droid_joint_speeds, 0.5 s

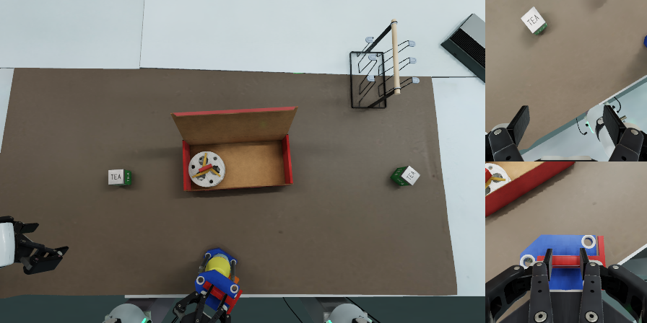R joints 61 0 16 -108 -29 93 116, 225 56 253, 42 -32 -85, -53 -84 5, 36. L joints 21 -36 -15 -131 -12 94 47, 362 427 303, -3 -6 -100, -55 -83 7, 88. Camera 458 11 882, 15 -2 -99, 1 -100 2

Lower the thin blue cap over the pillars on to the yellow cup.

[0.00, 0.00, 0.00, 0.00, 0.00, 0.00, -0.01, 1.00, 0.00, 0.00, 0.00, 0.00, 0.00, 0.00, 0.00, 0.00]
